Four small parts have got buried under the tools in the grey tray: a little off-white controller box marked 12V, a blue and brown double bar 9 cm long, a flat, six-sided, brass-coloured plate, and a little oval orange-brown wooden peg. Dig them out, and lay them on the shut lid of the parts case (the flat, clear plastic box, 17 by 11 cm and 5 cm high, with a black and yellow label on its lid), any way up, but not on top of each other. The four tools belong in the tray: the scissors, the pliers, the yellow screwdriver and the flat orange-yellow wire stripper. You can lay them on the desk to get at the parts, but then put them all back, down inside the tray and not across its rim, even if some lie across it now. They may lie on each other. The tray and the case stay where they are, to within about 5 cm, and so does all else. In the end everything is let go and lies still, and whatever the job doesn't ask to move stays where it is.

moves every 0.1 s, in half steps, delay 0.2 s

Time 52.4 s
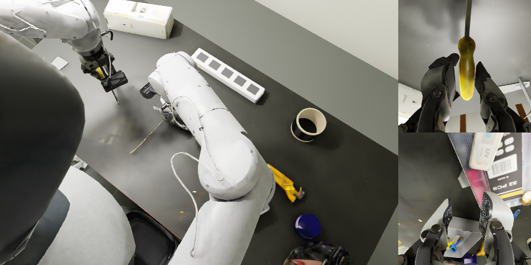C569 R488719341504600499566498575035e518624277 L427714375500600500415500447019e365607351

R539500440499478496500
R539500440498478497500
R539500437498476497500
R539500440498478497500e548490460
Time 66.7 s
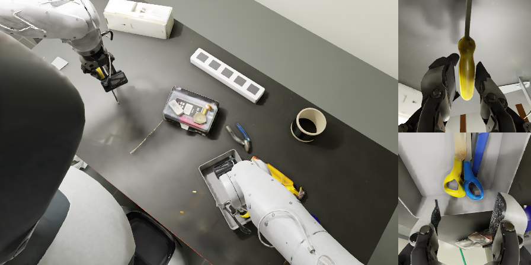C569 R537731279517598491589488544064e557621228 L427714375500600500415500447019e365607351

R499522498
R499520498
R499516498
R499510498
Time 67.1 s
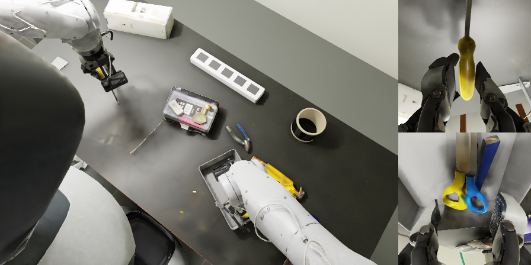C569 R537736279517598490588489545064e556623231 L427714375500600500415500447019e365607351

R500506500500500500460
R500504500500500500460
R500502500500500500460
R500502500500500500460
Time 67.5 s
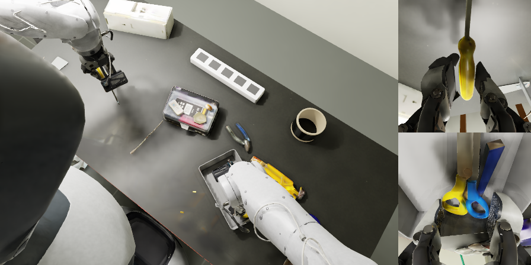C569 R537737278517598489588489546056e556624232 L427714375500600500415500447019e365607351

R500502500500500500460
R500484500
R500466500
R500470500
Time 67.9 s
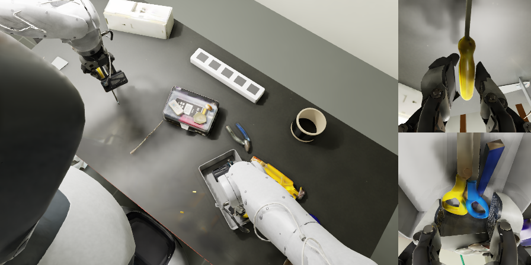C569 R536737278517598489588489546056e556624231 L427714375500600500415500447019e365607351

R501486504e502502489
R500496500e502508492
hold
hold
